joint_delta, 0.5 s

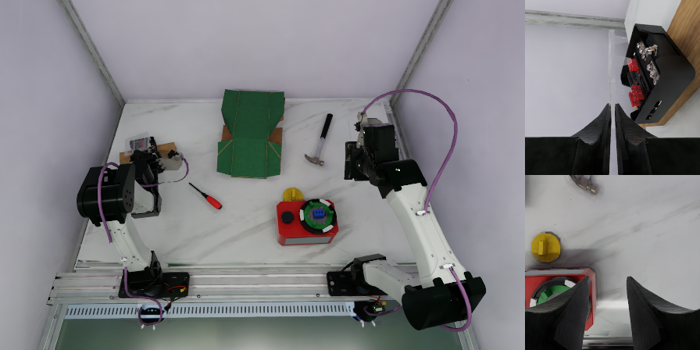R joints 10 60 64 -50 7 7, 270 -275 234, 69 0 -72, 1 -100 1, 40. L joints 6 108 26 74 -6 79, 422 408 105, 97 22 -14, -10 -20 -97, 5. Camera -184 -6 960, 51 -1 -86, -1 -100 0

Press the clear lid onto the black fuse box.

R500500500500500500501 L483522500522483507495
